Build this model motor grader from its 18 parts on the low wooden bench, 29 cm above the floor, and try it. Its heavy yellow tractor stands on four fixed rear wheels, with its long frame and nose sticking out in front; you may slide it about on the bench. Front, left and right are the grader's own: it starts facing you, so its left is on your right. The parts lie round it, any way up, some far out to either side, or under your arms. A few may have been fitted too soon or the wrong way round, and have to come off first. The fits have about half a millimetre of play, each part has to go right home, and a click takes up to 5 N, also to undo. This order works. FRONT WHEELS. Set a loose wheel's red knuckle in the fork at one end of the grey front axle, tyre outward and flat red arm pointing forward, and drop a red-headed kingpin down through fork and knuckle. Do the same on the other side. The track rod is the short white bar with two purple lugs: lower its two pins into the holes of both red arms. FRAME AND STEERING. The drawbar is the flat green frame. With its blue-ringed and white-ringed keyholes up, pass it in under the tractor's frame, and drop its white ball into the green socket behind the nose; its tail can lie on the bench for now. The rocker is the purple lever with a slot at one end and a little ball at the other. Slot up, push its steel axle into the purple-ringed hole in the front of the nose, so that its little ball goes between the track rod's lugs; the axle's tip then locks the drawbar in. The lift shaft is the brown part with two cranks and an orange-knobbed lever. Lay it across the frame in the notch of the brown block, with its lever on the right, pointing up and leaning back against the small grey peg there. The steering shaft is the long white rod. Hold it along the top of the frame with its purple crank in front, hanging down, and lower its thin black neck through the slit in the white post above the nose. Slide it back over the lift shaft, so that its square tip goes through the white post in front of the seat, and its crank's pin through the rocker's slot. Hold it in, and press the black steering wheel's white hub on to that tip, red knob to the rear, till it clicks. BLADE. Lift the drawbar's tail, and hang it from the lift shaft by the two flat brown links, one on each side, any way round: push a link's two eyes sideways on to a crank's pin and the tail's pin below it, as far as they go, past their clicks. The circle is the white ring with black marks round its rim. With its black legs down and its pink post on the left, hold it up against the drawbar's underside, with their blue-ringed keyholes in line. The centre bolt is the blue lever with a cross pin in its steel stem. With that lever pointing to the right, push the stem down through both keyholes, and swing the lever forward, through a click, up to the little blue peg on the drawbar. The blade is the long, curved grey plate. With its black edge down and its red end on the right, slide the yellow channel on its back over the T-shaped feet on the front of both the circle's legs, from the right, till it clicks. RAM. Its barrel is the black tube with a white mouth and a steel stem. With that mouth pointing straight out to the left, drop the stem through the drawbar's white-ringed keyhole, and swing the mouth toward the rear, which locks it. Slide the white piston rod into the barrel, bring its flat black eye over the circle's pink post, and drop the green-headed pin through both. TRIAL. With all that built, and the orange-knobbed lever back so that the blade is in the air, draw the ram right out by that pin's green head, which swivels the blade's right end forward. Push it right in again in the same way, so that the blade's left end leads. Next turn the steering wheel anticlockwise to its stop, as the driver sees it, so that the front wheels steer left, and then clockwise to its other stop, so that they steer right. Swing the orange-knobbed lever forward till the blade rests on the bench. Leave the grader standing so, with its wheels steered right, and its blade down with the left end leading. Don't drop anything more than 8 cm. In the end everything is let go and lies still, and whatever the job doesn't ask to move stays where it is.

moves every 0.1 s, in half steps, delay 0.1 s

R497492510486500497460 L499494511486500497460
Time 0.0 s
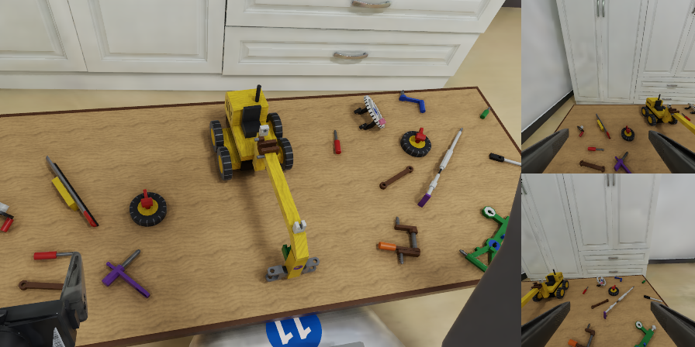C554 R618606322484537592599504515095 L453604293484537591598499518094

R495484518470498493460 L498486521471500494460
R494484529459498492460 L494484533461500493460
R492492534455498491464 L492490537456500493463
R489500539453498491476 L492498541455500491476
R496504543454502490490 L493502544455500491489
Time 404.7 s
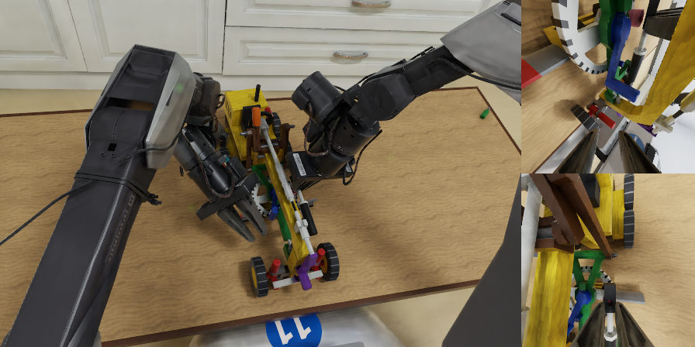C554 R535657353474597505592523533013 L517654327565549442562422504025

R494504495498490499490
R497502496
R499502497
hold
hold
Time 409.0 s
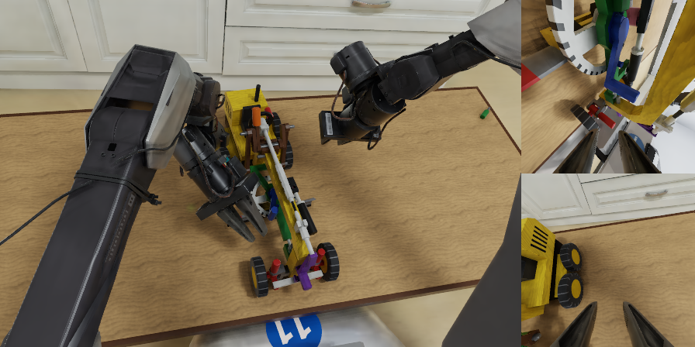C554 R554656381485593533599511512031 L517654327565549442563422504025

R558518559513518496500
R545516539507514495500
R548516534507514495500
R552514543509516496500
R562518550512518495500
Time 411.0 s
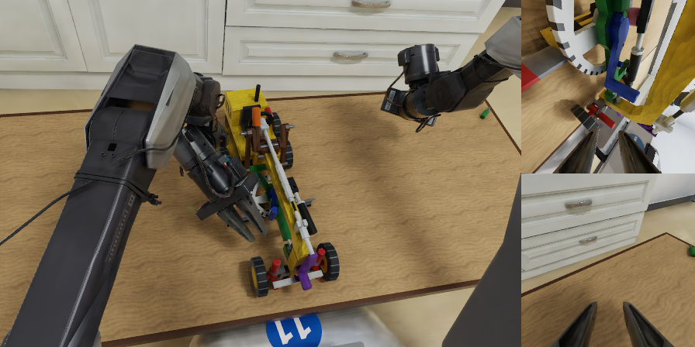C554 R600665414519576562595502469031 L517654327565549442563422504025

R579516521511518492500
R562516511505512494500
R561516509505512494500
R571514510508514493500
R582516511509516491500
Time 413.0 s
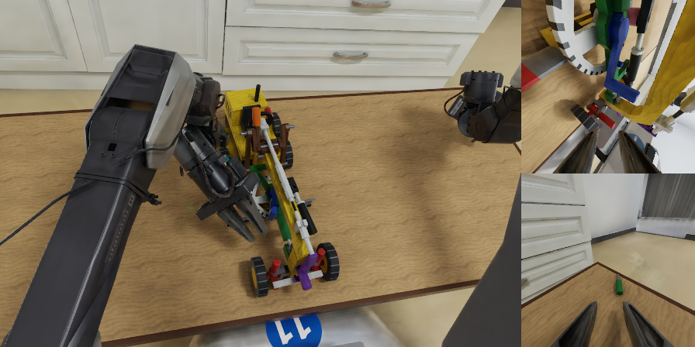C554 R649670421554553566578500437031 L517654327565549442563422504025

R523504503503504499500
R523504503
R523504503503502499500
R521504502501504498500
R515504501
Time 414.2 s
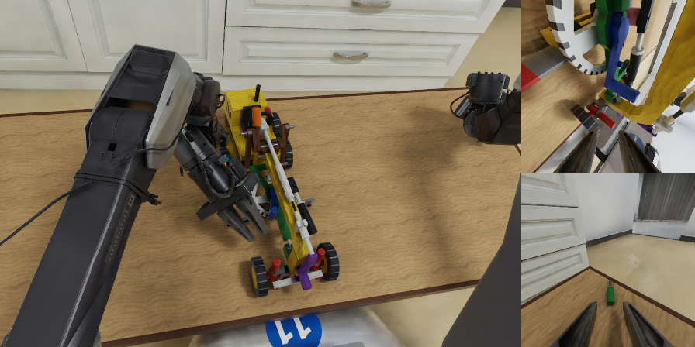C554 R655671422557550565575500434031 L517654327565549442563422504025

hold
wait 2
R506508510
R511514517
R516518517499498502500
R514518512
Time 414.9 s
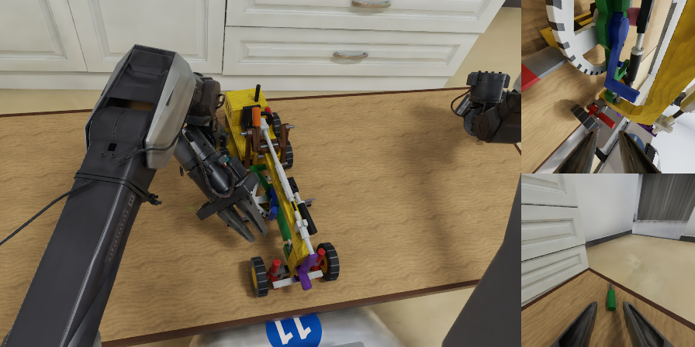C554 R657672425557550565575500434031 L517654327565549442563422504025

R511512505
R508510506
R507510508
R509510509
R510510507
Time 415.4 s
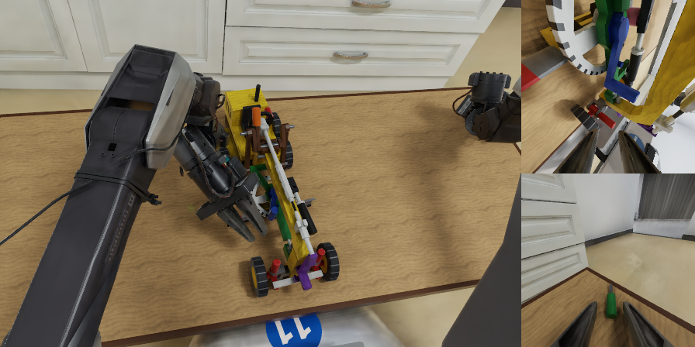C554 R659675427556551565575500434031 L517654327565549442563422504025

R508508506
R505508503
R502504501500500500469
R500504500500500500469
R499500502500500500482
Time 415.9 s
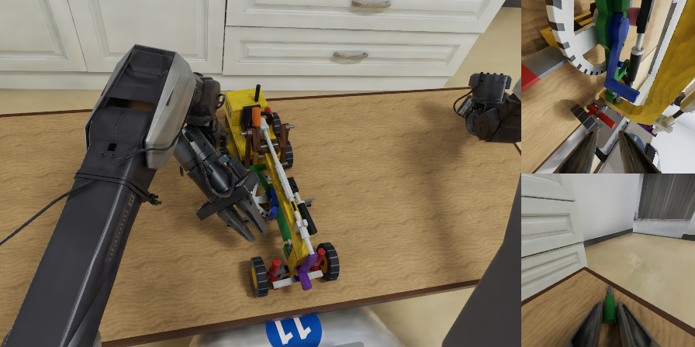C554 R660676428557551565575500434015 L517654327565549442563422504025

R499500502500500500490
R499500502500498500490
R500500500500498500490
hold
hold
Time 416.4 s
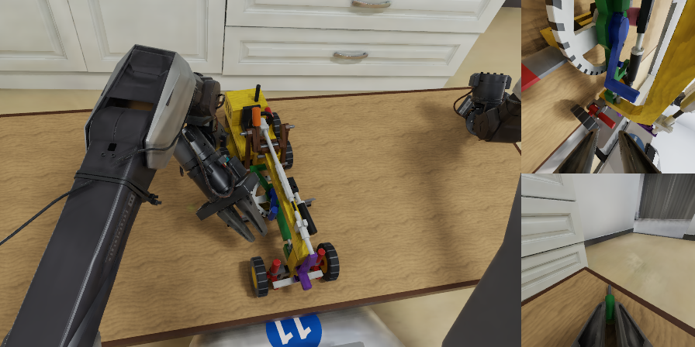C554 R660676428556551565576500435011 L517654327565549442563422504025

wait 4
R474476502501500507490
R451454504503498515490
R428452508505496521490
R412458513508494524490
R408474509507492526490
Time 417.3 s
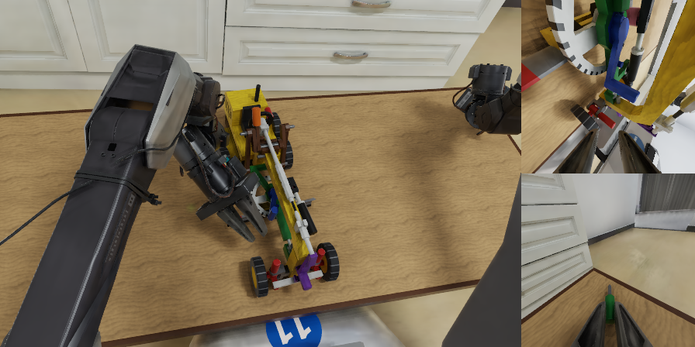C554 R653671428551555566575509435011 L517654327565549442563422504025

R436486503503494517490
R437490499501496516490
R428494497502498523490
R415492495502496526490
R436492498501494516490
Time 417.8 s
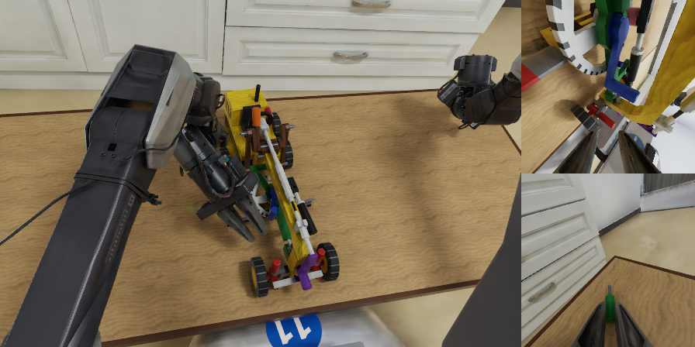C554 R638669428538562569574524437011 L517654327565549442563422504025

R437492495501496516490
R429494490500498522490
R417494487498498526490
R437492492500496518490
R437490490500496518490
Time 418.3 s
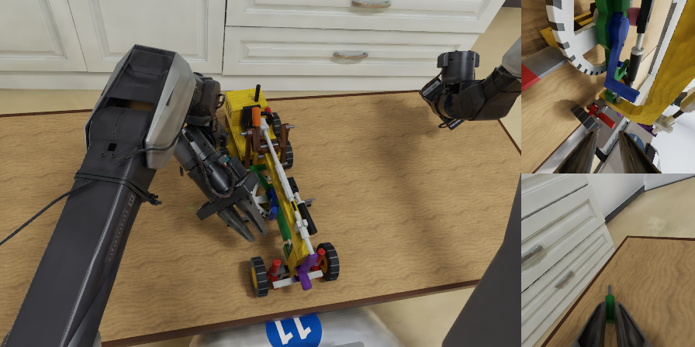C554 R623669426526568569569537438011 L517654327565549442563422504025

R430490484498498521490
R418488480496498525490
R437490488498496517490
R438488484498498517490
R431490476495500522490
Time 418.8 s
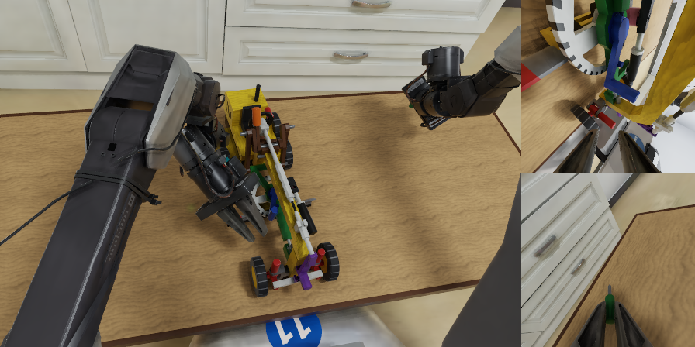C554 R609667422514572568563547438011 L517654327565549442563422504025

R421488471494498524490
R439488482496498516490
R441486479496498516490
R434486471494500521490
R425484466492500525490
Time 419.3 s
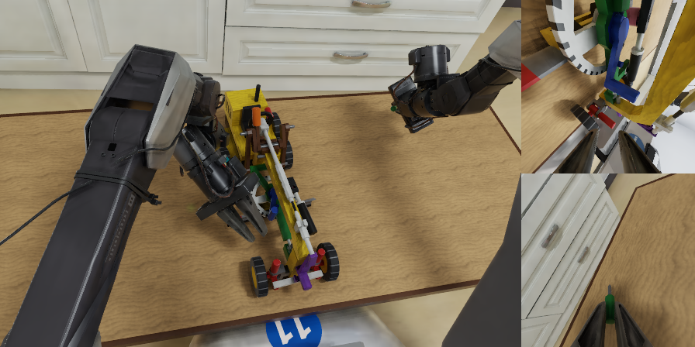C554 R596666417502576565554554435011 L517654327565549442563422504025

R442486477494498515490
R446484474494498515490
R440484464492500520490
R428482456488500523490
R446484470492498516490
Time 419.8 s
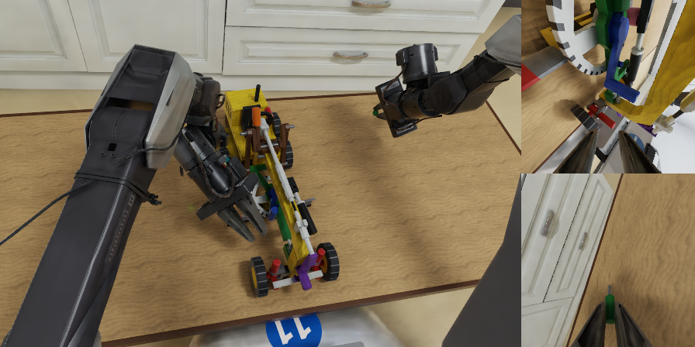C554 R583664410490580559543557430011 L517654327565549442563422504025

R448484469493498514490
R444482460490502520490
R435480451486502522490
R449482467493498514490
R453482465491498513490
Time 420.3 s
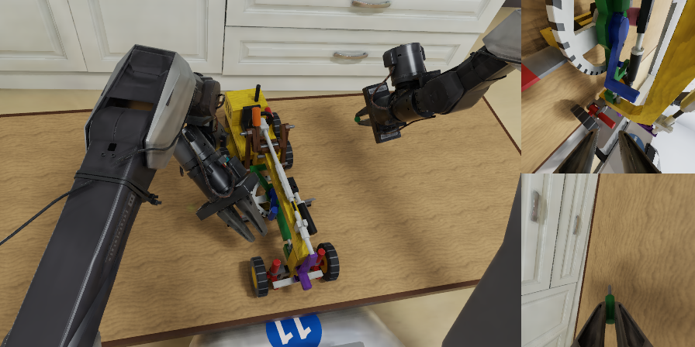C554 R572661402479582553534557425011 L517654327565549442563422504025

R447482455486502518490
R439478444483502520490
R454480463491498513490
R459480461489498512490
R453478451485502517490
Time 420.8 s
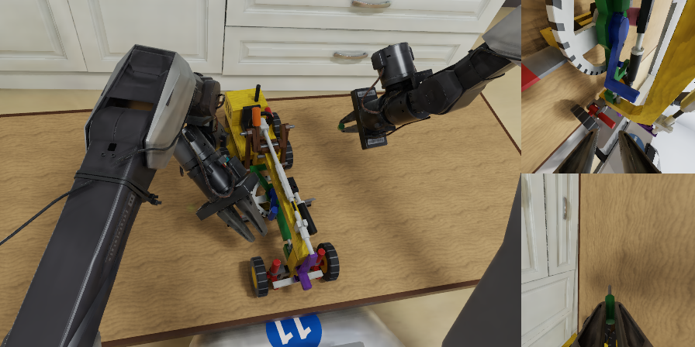C554 R560657392468584544525552419011 L517654327565549442563422504025

R447474441482502518490
R460480459490500511490
R464478457490500511490
R459478445484502514490
R452472432478500516490
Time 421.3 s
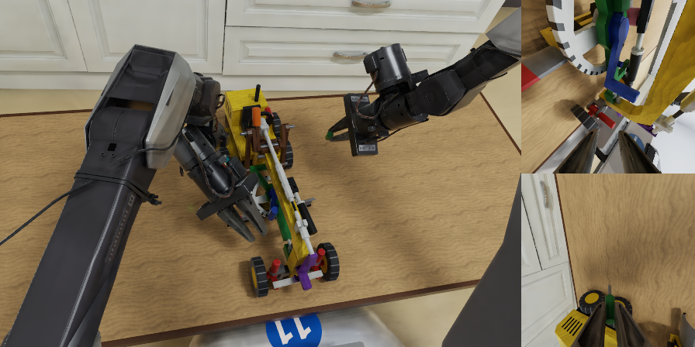C554 R553654383461585536517546413011 L517654327565549442563422504025

R466478458487498511490
R468478457488500510490
R468476443481504511490
R461470431477502513490
R460470432479500514490
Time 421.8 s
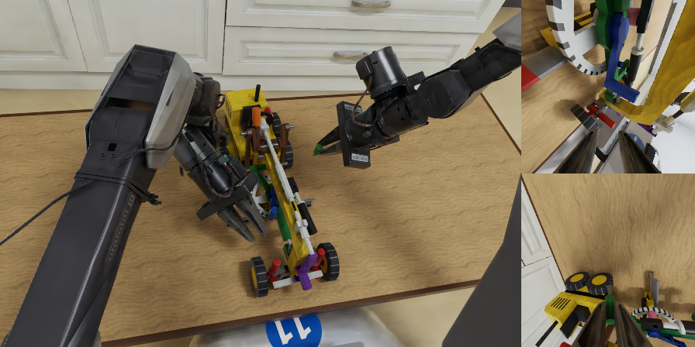C554 R544649369452585523510531405011 L517654327565549442563422504025

R468476441483500511490
R475482449485500508490
R479484458488498505490
R482486466491498504490
R487490477494500504490
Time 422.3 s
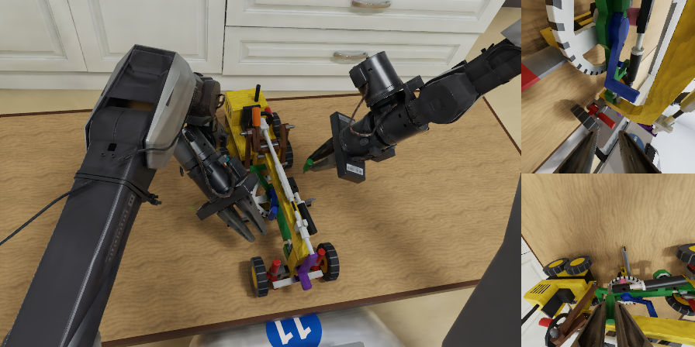C554 R538645357446583512507519402011 L517654327565549442563422504025

R489498483
R489504486496500500490
R489508483
R488508485495500502490
R488508485
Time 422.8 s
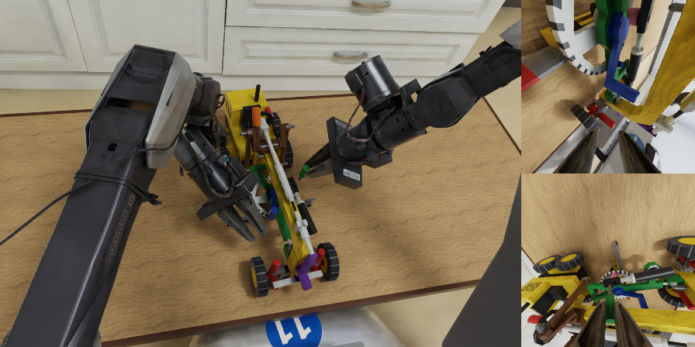C554 R536645354445583509506515401011 L517654327565549442563422504025

R487508486
R490508488497500501490
R496504491
R498502495
R497500496
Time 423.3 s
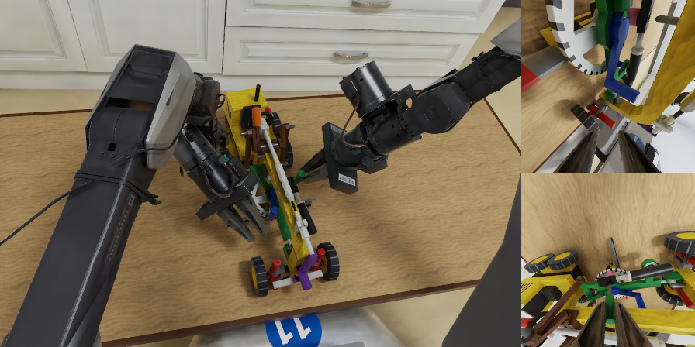C554 R535646352444583508506514401011 L517654327565549442563422504025

R497500496
R497500496
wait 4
R503504504
R504506506498500504490
R505508507
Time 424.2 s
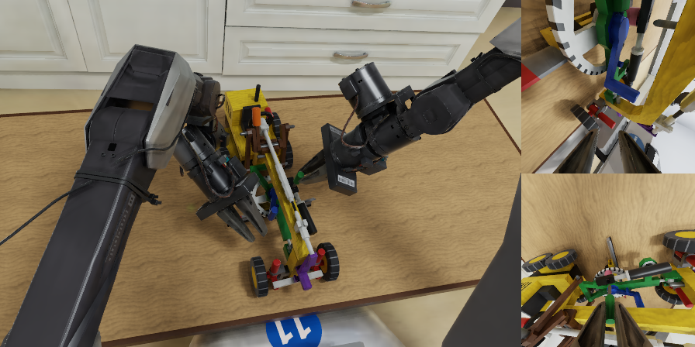C554 R534646352444582507506513401011 L517654327565549442563422504025

R507510508498500504490
R506506505
R506504505
R504502505
R503500504
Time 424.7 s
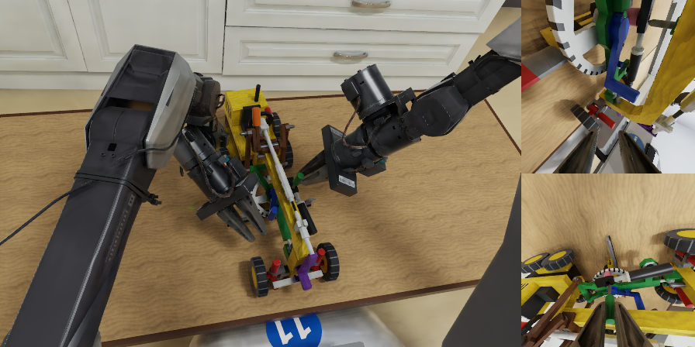C554 R534648352442581506506512401011 L517654327565549442563422504025

R503500504
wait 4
R500498504
R501496507
R501498507
R500498504
hold
hold
